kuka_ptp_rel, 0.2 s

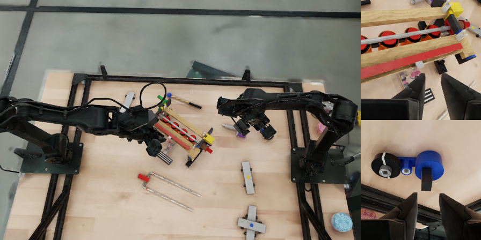R joints -22 100 65 -71 26 -55, 163 -273 96, 30 -40 -87, 81 59 0, 20. L joints 8 78 46 -13 -1 -30, 43 88 161, 9 -71 -70, -81 -46 36, 15. Camera -305 29 1070, 42 0 -91, 3 -100 2

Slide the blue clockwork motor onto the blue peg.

R: PTP_REL {A1 -2.43, A2 1.18, A3 -4.01, A4 5.77, A5 0.36, A6 -1.36}
R: GRIP(30.1)
L: GRIP(14.0)
